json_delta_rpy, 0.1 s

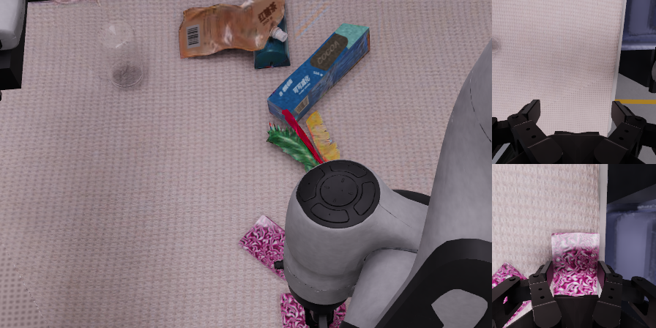R 215 -69 20, -3 -3 -100, -100 5 3, 52. L 334 255 322, 2 0 -100, -100 1 -2, 85. Camera 5 44 815, 48 -6 -87, -11 -99 0

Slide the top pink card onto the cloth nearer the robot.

{"right": {"position": {"x": 3.3, "y": 2.0, "z": 6.5}, "rotation": {"roll": 0.0, "pitch": 0.0, "yaw": -3.0}, "grip": 0.81}}
